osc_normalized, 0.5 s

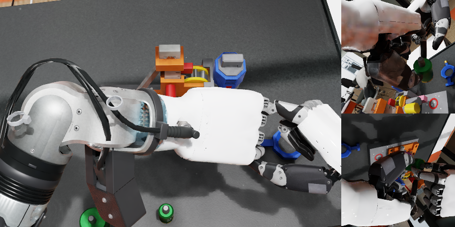R 279 -86 209, 26 88 -39, 85 -2 53, 41, tips 11 77 184, 0 133 184, -11 82 116, -28 85 117, -46 87 119. L 292 -57 195, 33 -18 -93, 35 94 -6, 30, tips 6 -78 185, -4 -127 180, -16 -83 118, -33 -83 117, -51 -87 118. Camera 94 36 769, 39 -5 -92, -14 -99 0

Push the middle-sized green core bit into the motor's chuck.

[0.002, 0.002, -0.002, -0.003, -0.001, 0.007, -0.02, 0.000, 0.000, 0.000, 0.000, 0.000, 0.000, 0.000, 0.000, 0.000, 0.000, 0.000, 0.000, 0.000, 0.000, 0.000, 0.000, 0.000, 0.000, 0.000, 0.000, 0.000, 1.00, 0.000, 0.000, 0.000, 0.000, 0.000, 0.000, 0.000, 0.000, 0.000, 0.000, 0.000, 0.000, 0.000, 0.000, 0.000]
